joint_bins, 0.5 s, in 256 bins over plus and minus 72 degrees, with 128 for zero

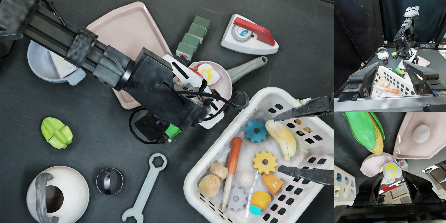R joints -10 35 -16 26 78 104, -17 26 70, -43 -3 -90, -45 -86 25, 50. L joints 8 -50 71 -33 -19 35, 83 179 251, 31 -95 -10, -95 -30 -7, 62. Camera 161 27 756, -14 -4 -99, -30 95 0

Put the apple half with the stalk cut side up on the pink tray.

141 113 147 103 118 79 159 128 128 128 128 128 128 253
